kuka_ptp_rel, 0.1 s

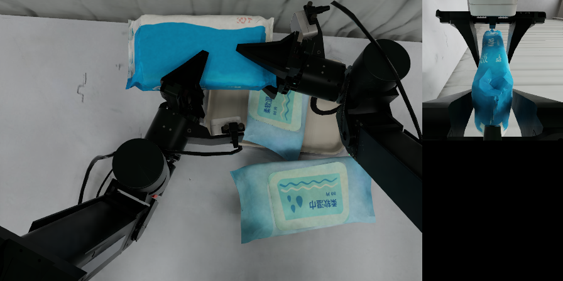R joints 10 142 92 46 -67 85, 520 19 173, 19 98 1, 0 -1 100, 46. L joints -21 124 50 74 -2 91, 502 78 174, 95 -32 -1, 0 0 100, 47. Camera 268 41 712, 22 2 -97, 10 -100 0

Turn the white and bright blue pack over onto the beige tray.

R: PTP_REL {A1 0.11, A2 -0.14, A3 -0.32, A4 0.17, A5 0.20, A6 0.02}
R: GRIP(0.2)
L: PTP_REL {A1 0.25, A2 -0.70, A3 -0.63, A4 -0.70, A5 0.69, A6 0.26}
L: GRIP(62.5)
